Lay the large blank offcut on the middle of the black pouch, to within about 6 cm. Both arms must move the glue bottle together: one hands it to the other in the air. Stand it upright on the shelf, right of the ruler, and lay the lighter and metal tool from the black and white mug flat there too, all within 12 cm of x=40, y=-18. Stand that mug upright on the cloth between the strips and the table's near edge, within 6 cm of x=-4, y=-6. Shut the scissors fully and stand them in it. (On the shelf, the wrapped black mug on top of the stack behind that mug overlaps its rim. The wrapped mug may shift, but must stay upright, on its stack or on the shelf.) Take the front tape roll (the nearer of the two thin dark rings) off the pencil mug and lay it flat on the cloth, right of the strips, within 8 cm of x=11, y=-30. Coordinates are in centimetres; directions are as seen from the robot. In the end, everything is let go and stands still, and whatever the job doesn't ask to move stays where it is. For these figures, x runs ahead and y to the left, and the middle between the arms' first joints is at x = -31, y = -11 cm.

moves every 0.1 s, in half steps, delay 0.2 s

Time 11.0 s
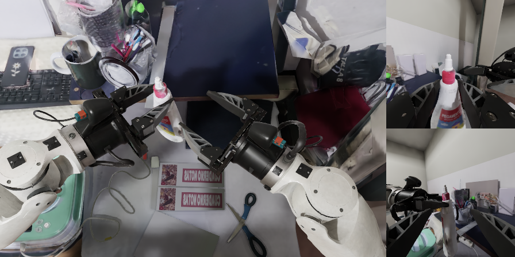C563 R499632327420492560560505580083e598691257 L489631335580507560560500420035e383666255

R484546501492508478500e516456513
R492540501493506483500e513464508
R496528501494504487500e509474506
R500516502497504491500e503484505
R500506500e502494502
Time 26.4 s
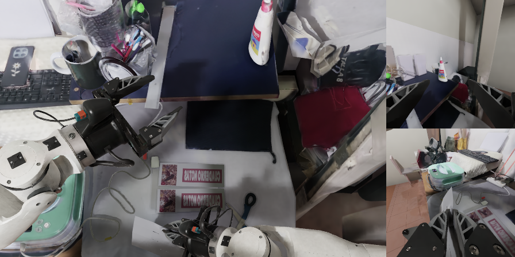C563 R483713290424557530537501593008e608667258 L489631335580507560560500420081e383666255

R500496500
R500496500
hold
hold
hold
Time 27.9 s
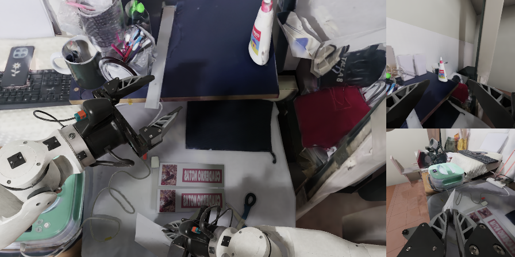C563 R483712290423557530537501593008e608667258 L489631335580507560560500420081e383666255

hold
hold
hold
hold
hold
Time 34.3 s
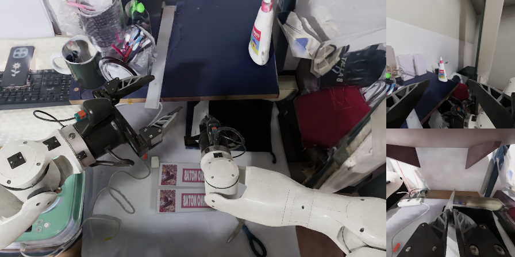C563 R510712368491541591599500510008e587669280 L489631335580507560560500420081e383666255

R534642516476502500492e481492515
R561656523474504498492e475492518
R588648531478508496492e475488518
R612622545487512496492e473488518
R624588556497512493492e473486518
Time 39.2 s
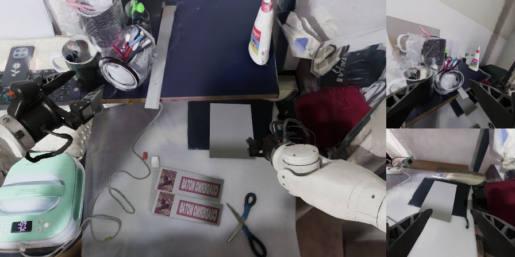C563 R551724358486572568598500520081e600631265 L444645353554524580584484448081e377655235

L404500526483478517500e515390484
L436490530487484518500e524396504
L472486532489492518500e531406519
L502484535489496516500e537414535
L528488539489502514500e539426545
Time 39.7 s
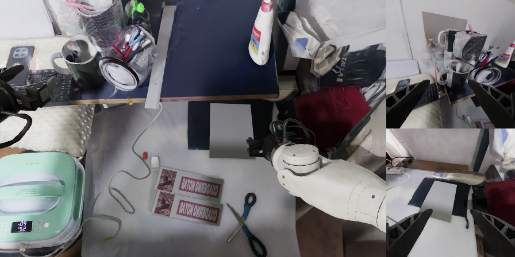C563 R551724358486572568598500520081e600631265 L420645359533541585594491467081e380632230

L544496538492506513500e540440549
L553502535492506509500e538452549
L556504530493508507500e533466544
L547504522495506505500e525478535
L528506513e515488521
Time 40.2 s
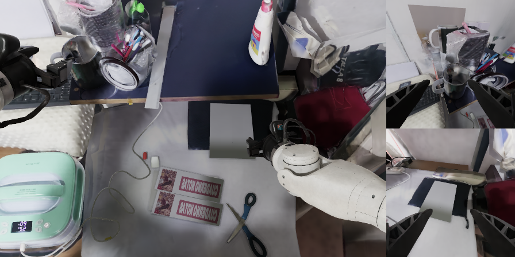C563 R551724358486572568598500520081e600631265 L429643368531551580594499465081e389615240

L509502506e505496507
hold
hold
hold
hold
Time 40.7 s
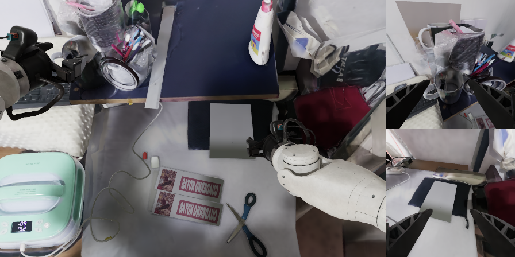C563 R551724358486572568598500520081e599631266 L434644371531553579593500463081e392612244

R496504499e497502504
R484512499498506500500e491510515
R464526498494512501500e481520531
R439540492489514502500e470532546
R422554481485518504500e462546554
R407568460479520505500e456562557
R393578435473522506500e450574556
R386582410464524506500e445584551
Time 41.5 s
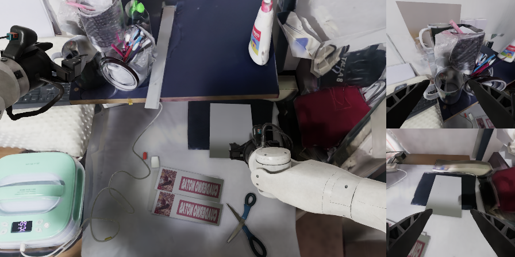C563 R539733354494578562600502507081e593638275 L434644371531553579593500463081e392612244

R382580385458524507500e442592543
R385570367454522506500e444596533
R392554358452518506500e446594521
R406536360453516504500e451586512
R424522375457512503500e459574503
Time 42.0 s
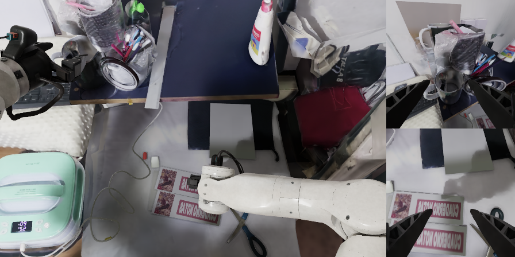C563 R512752327501595532599504485081e580658286 L434644371531553579593500463081e392612244

R443510403467508503500e470556499
R467504444481506503500e482534497
R485502479492502501500e492514499
R497502495
hold
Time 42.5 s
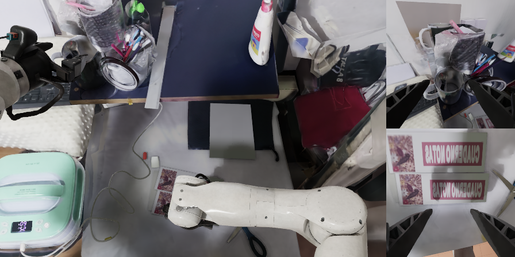C563 R497755303501600504597500477081e572673287 L434644371531553579593500463081e392612244

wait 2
R500502500
R500504502
R502506502
R502508502
R500508502e499488504
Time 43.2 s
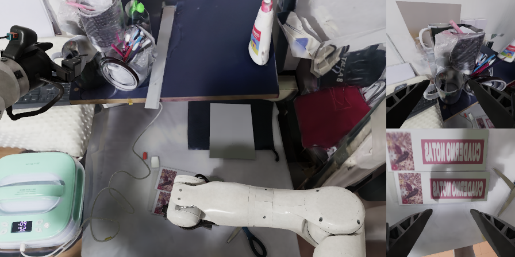C563 R497756303501600503597499477081e571673287 L434644371531553579593500463081e392612244

R502510502e499486506
R503506505502498500500
R504506503
R504506503
R502508502
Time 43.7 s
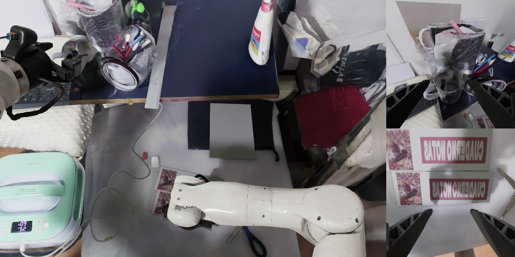C563 R497758303501600503597500477081e571672288 L434644371531553579593500463081e392612244

R502510502
R502510500
R502508500
R502508500500498500500
R502510502
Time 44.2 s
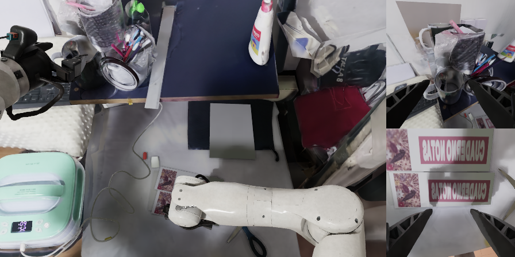C563 R497759303500600503597500478081e571673287 L434644371531553579593500463081e392612244

R502510502
R502508500
R500508500
R500510500
R502510500
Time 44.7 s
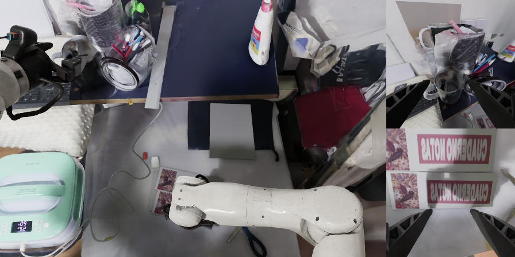C563 R497760304500600503598500478081e571673287 L434644371531553579593500463081e392612244

R502510500
R502510500
R500510500
R500510500
R500500500
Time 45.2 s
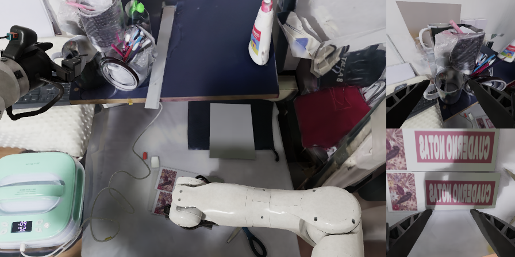C563 R497762304500600503598501478081e570674287 L434644371531553579593500463081e392612244

R500500500
R500498500
R502498500
hold
R504498503
R503502505
R506504511500498500500
R508508515500496500500
R509506520502494500500
R513504520502492498500
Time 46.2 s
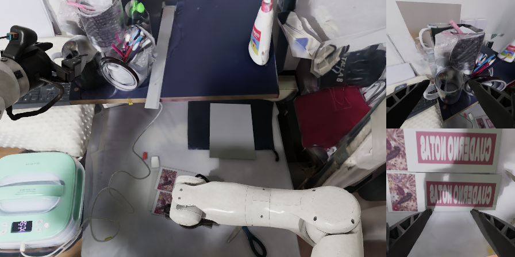C563 R497762305500600503598501480081e570674287 L434644371531553579593500463081e392612244

R515506521502492498500
R515506521502494498500
R512504514500494498500
R514504515500494498500
R514506515500492498500
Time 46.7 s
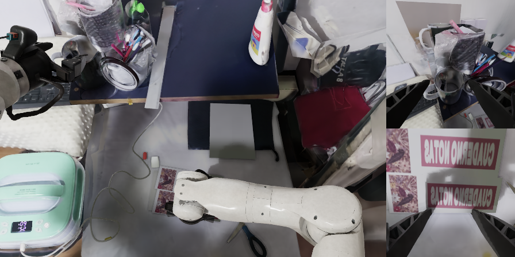C563 R498762308499600503599501486081e570673287 L434644371531553579593500463081e392612244

R513508516502496498500
R510506510502496498500
R510504512502496498500
R512504512500496498500
R512502510500496498500
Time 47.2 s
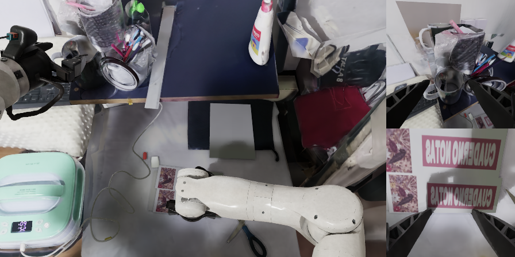C563 R499762310499600503600501492081e571672287 L434644371531553579593500463081e392612244

R509502508
R509502508500498498500
R509502508500496498500
R509502510500496500500
R507502509502496500500
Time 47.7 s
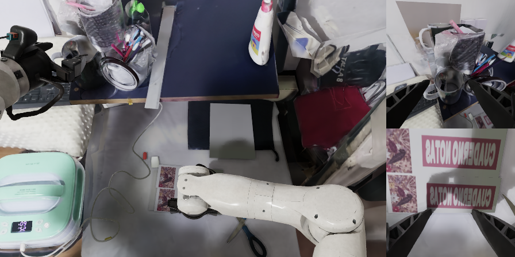C563 R500762311500600503600500495081e571672288 L434644371531553579593500463081e392612244

R509506510502496498500
R507504507
R509504510500496498500
R507504507
R507504505
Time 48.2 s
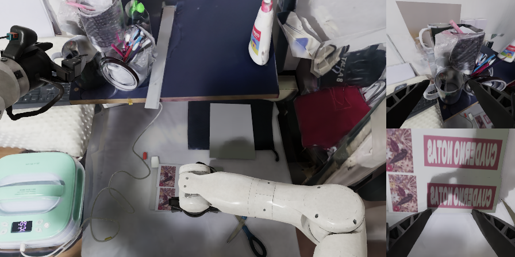C563 R501762313499600503600501499081e571671288 L434644371531553579593500463081e392612244

R506504503
R506504501
R506504501
R500500500
hold
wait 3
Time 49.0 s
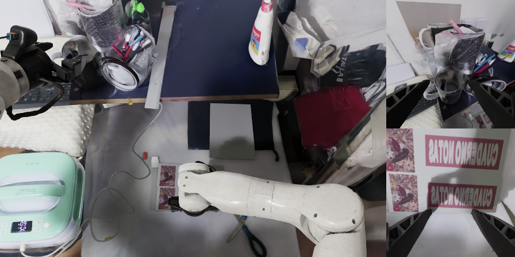C563 R501762313500600504600500500081e571671288 L434644371531553579593500463081e392612244

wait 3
R502494498
R500488498
R497474493
R495464493
R495466495
R494474497
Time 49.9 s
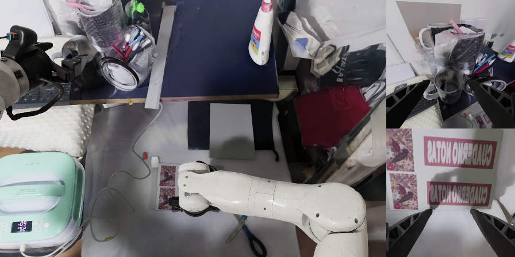C563 R502760312501600503600499499081e571670288 L434644371531553579593500463081e392612244

R496486497
R496492499
R496496499
R496496499
R496496499
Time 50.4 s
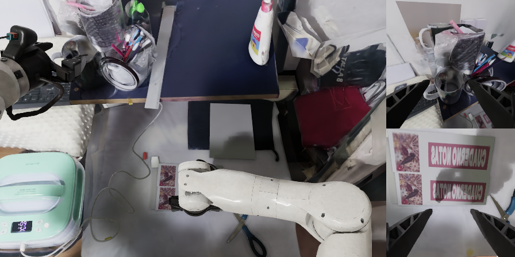C563 R502756312501600504600499499081e572668288 L434644371531553579593500463081e392612244

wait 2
R508498514504500501500e508492499
R535494546516500501500e523470496
R572484589533498497500e542442491
R606466617545496496500e556416483
R628444629549492496500e566400469
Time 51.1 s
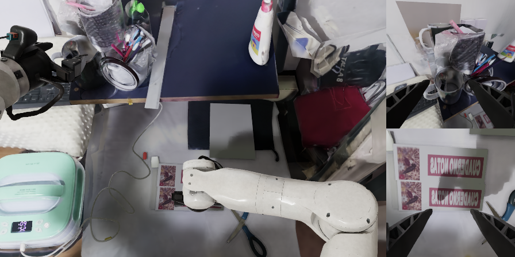C563 R506754318499599512600501500081e576663287 L434644371531553579593500463081e392612244

R641426623551488497500e571394453
R639414603549486498500e572400437
R626412570540484501500e567412426
R604418542532484503500e560430423
R580432520526484504500e549448427
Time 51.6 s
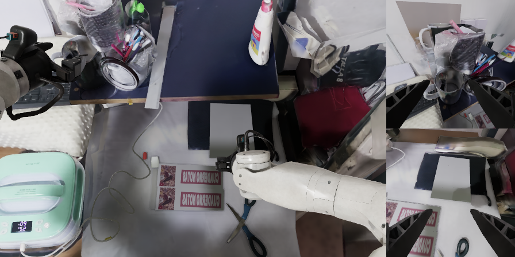C563 R536738348496585553600499510081e592641277 L434644371531553579593500463081e392612244

R552450503517488505500e536466441
R531472495510492502500e521482463
R513490498e509492485
hold
hold
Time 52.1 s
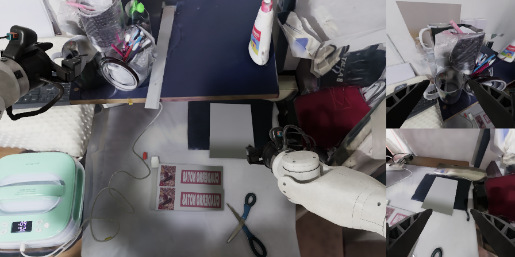C563 R551724352486574566598500520081e602630263 L434644371531553579593500463081e392612244

hold
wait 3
L500502502500502500460
L499504506500502500460
L496506513500500500465
L495506517500502500484
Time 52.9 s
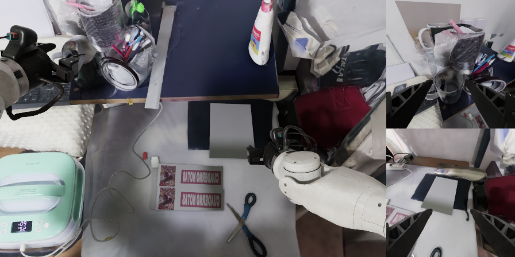C563 R551724352486574566598500521081e602630262 L434644371532553579593500463059e393612245

L494506521500502500494
L494506523
L498506522
L499508520
L503510517
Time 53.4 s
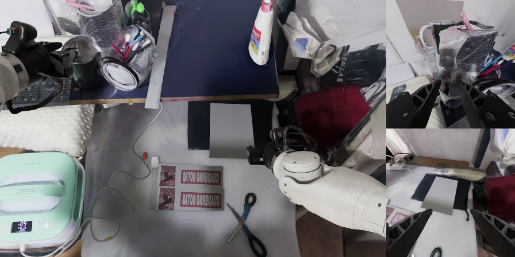C563 R551724352486574566598500521081e602630262 L432646375532553578593499462034e394612248

L506512515
L508510515
L508510515
L508506512
L507504507
